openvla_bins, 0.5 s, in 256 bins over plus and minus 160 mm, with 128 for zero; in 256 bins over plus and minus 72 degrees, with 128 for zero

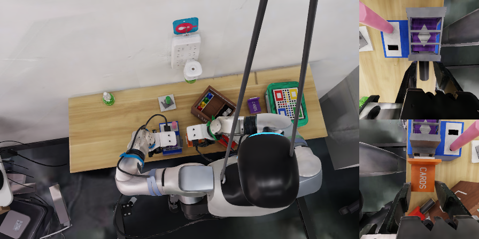R 68 72 1182, -44 32 84, -18 -95 27, 42. L -74 99 1180, 30 23 93, 13 95 -27, 30. Camera 1220, 0 -27 -96

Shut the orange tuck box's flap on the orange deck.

133 116 109 117 128 159 0 146 121 82 148 145 99 97
